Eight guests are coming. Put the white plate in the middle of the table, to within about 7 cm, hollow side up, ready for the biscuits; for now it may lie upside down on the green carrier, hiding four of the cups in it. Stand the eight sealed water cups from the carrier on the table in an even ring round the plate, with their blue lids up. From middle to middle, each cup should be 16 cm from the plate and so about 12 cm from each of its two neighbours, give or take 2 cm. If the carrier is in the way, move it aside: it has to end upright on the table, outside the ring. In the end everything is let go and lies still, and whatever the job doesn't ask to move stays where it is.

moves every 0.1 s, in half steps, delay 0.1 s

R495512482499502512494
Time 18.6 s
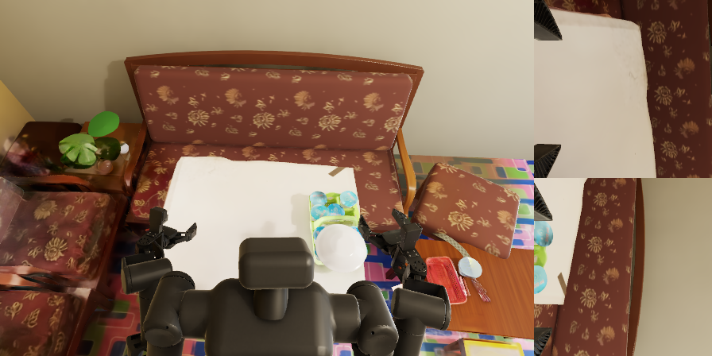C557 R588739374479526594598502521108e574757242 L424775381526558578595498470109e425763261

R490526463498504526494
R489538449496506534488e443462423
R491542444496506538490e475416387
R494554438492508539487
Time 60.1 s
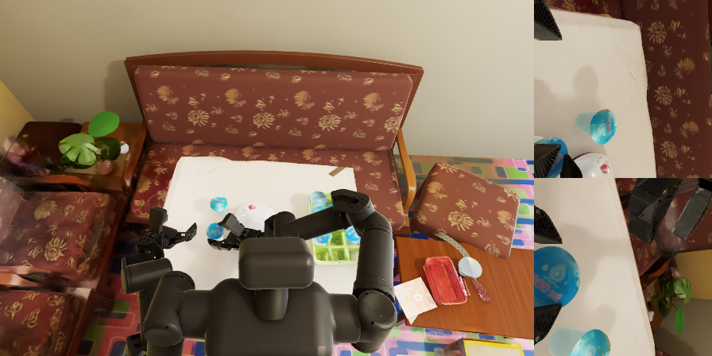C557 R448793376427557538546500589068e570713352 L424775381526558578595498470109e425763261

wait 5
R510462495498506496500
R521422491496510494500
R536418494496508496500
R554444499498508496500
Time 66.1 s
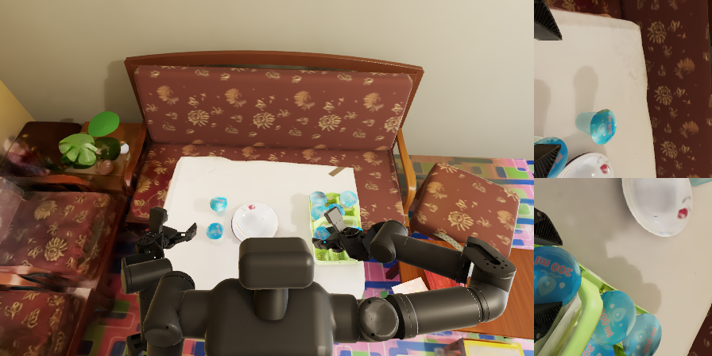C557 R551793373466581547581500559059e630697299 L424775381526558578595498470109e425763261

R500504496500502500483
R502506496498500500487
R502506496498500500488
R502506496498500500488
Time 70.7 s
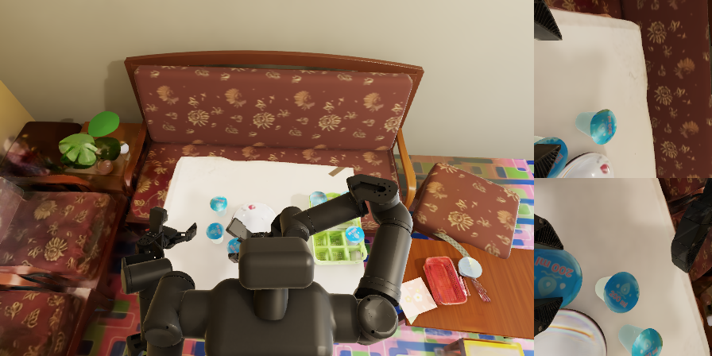C557 R470783354449582527547500588054e578696352 L424775381526558578595498470109e425763261

R492534497
R494538494
R494530494
R496524494
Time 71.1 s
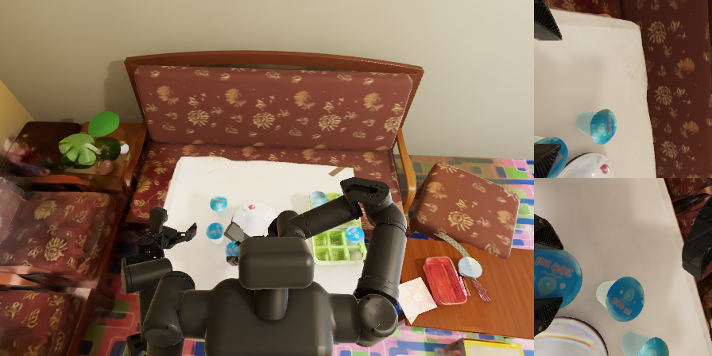C557 R468789354449582527547500588054e576700353 L424775381526558578595498470109e425763261

R500522496
R500520496
R500518496
R500518496500498500490
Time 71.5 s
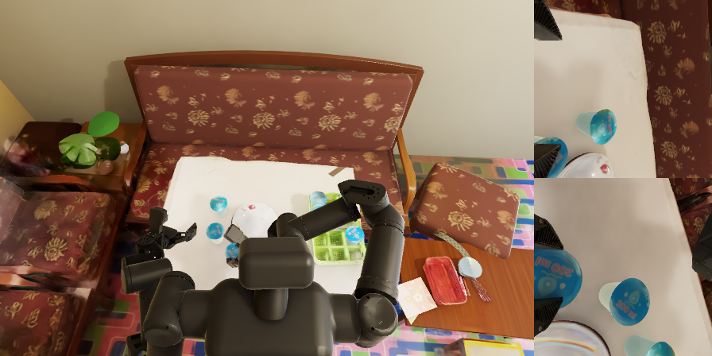C557 R468792354449582527547500588054e575702353 L424775381526558578595498470109e425763261

R500518498
R500514498
R500508496498500500516e504516496
R502508496498500500516e506516496
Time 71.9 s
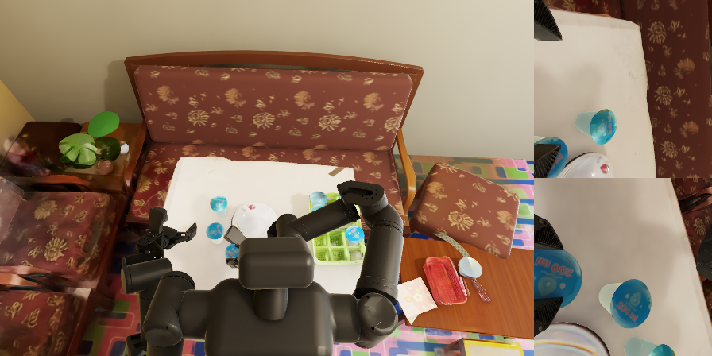C557 R468793354448581527546500589056e575703353 L424775381526558578595498470109e425763261

R504508496498500498513
R504506498500500498505
R502504498
hold
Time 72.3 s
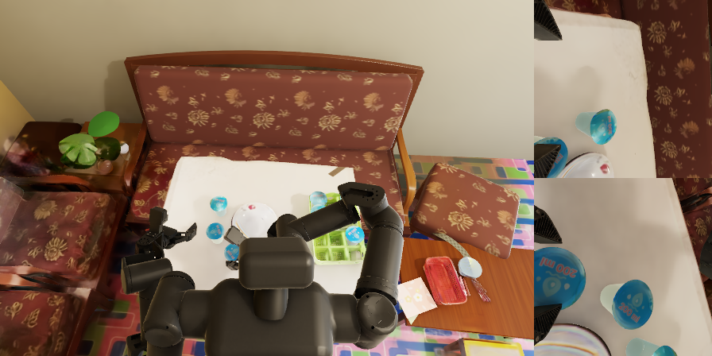C557 R468794354449582527546500589069e576704352 L424775381526558578595498470109e425763261

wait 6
R510460497500506500500
R518420495500514500500
R534426506502516502500
R555456511502514504500
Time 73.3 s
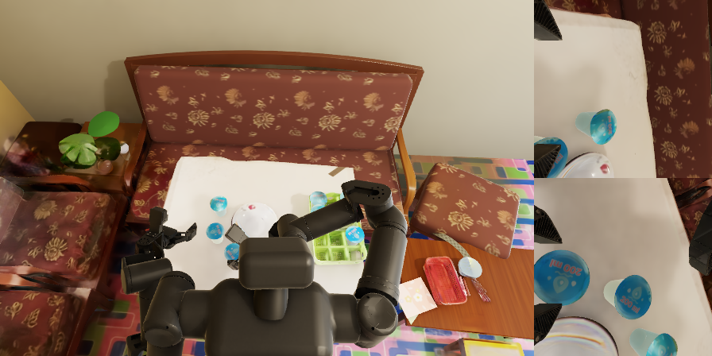C557 R472784353451582531553500585069e580701351 L424775381526558578595498470109e425763261

R571484510500512502500
R573494511500512500500
R573500511500512500500
R573500511500512500500
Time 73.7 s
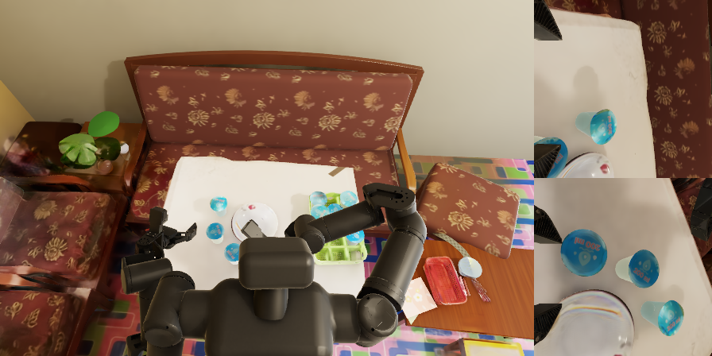C557 R487783355454582535560500580069e594699346 L424775381526558578595498470109e425763261

R573500510500512500500
R571500512500512500500
R573500510500512500500
R573500510500512500500
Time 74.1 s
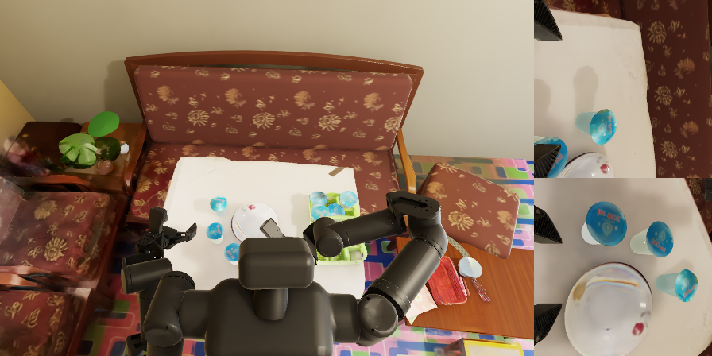C557 R502783357457582539567500575069e606698337 L424775381526558578595498470109e425763261

R573500510500512500500
R573500511500514500500
R573500511500514500500
R573500510500512500500
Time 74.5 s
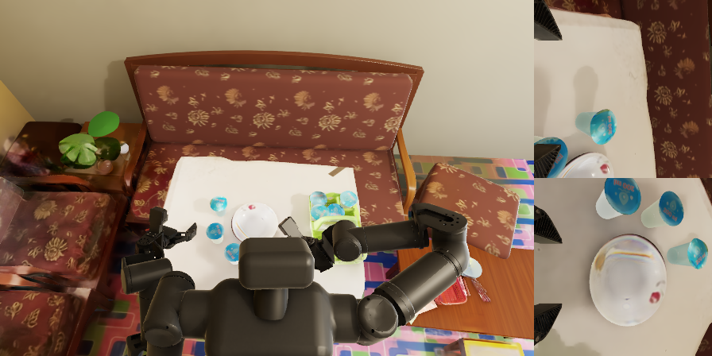C557 R516784359461582542573500569069e618697324 L424775381526558578595498470109e425763261

R573500510500512500500
R571498512500512500500
R571498512500512502500
R573498513500514502500
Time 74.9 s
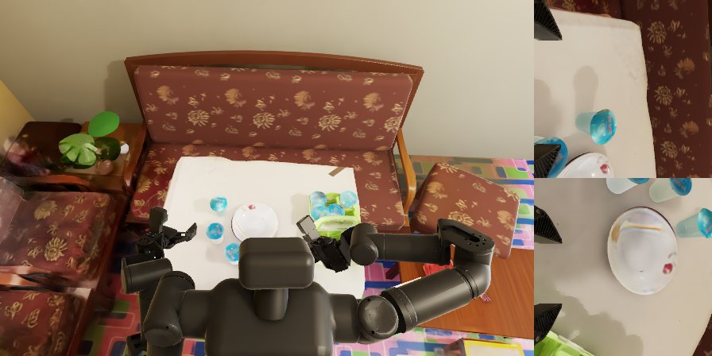C557 R531784361464582545578500563069e626697310 L424775381526558578595498470109e425763261

R573500511500514500500
R571498512502512500500
R571498512502512500500
R571498512500512500500
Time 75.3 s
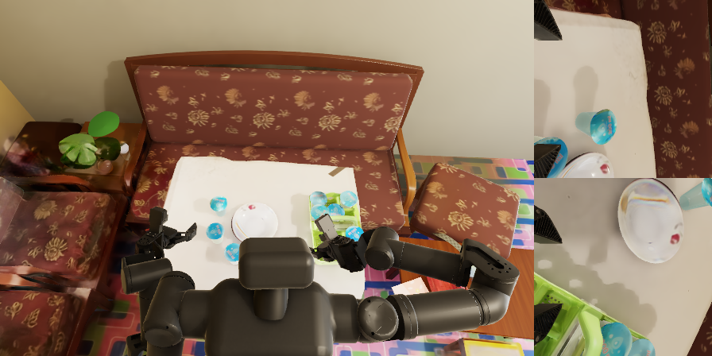C557 R545785362468582548583500556069e631697294 L424775381526558578595498470109e425763261

R571498514500512500500
R573498515502514500500
R571498516502514500500
R571498514502512500500
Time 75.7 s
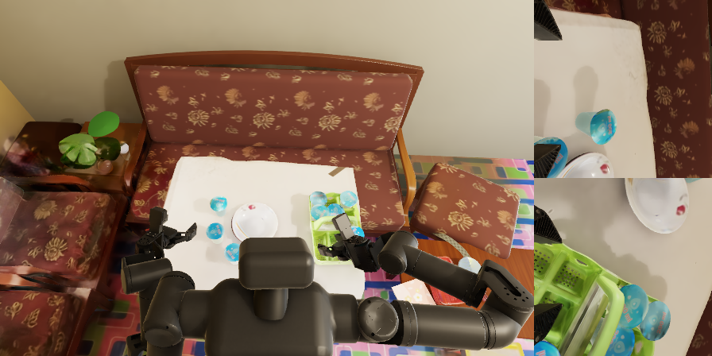C557 R559785364472582549587500549069e633698281 L424775381526558578595498470109e425763261

R571496516502512500500
R569496514500512500500
R543496511502508500500
R537496512502508500500
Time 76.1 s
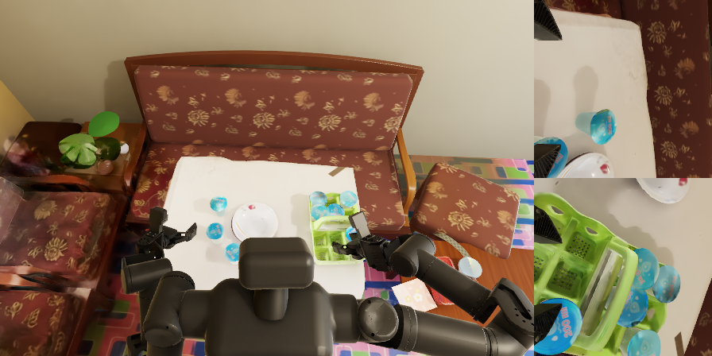C557 R572786366476582552590500543069e632698272 L424775381526558578595498470109e425763261

R539498508500508502500
R543498509502508500500
R526496506
R520496505
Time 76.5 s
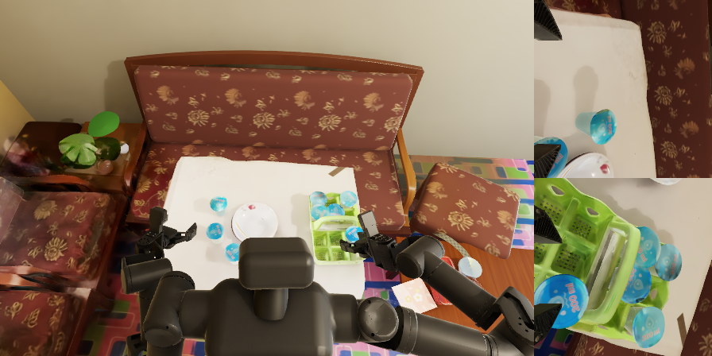C557 R578785367478582553592500539069e632699268 L424775381526558578595498470109e425763261

R520498505500502502500
R522498505500504500500
R518498505
R514498505500504500500
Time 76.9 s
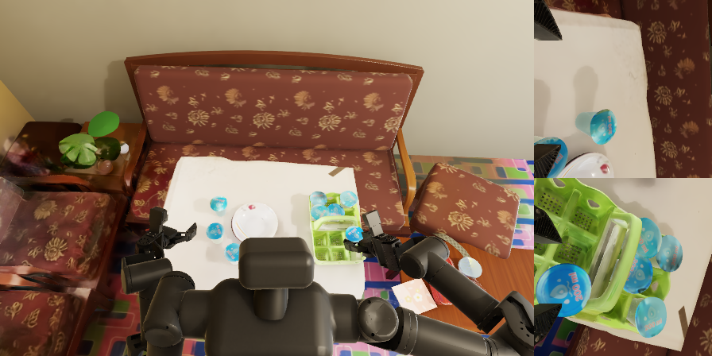C557 R581785367478582553593500538069e631699267 L424775381526558578595498470109e425763261

R514498503
R516498503
R514498503502502500500
R508498503
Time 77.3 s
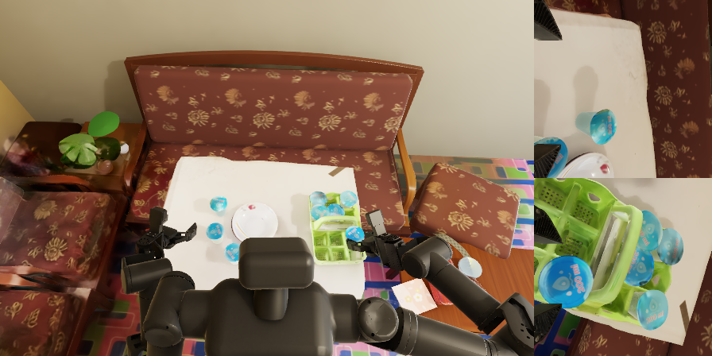C557 R584785368479582554593500536069e631699266 L424775381526558578595498470109e425763261

hold
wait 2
R497516514
R494534524
R491540521
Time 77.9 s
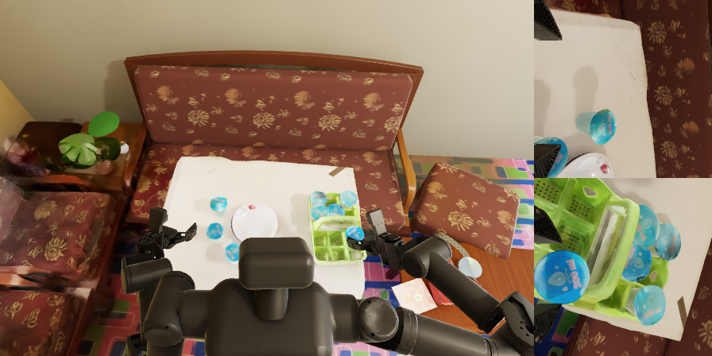C557 R584788371479581555593500536069e632699269 L424775381526558578595498470109e425763261

R491536517
R493526512498500500494
R496518506498500500494
R498508502500500500474
